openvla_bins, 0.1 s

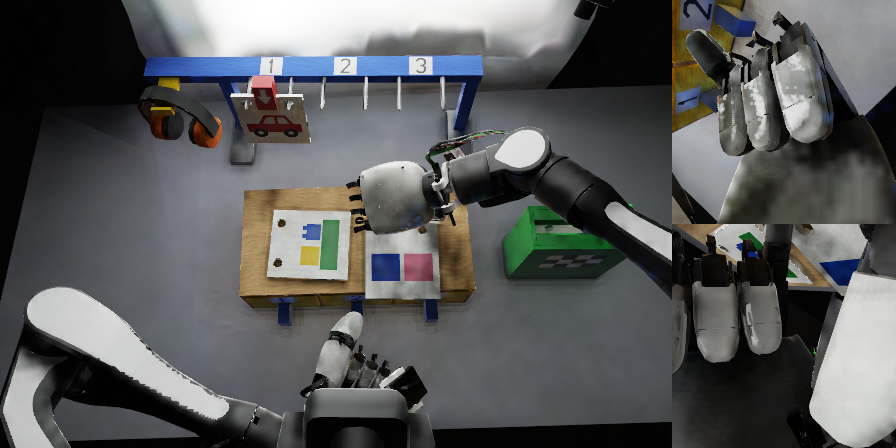R 96 -16 809, 7 52 85, 100 -7 -5, 48, tips 39 111 70, 42 38 76, 26 76 4, 40 74 -8, 53 73 -26. L 24 139 736, -24 -86 44, 9 43 90, 27, tips 36 -100 70, 36 -47 72, 20 -73 12, 33 -72 -2, 47 -71 -16. Camera 862, -7 -35 -93

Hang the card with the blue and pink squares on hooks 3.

128 130 127 128 128 128 141 128 128 128 128 128 128 128 128 128 128 128 128 128 128 128 128 128 128 128 128 128 65 128 128 128 128 128 128 128 128 128 128 128 128 128 128 128
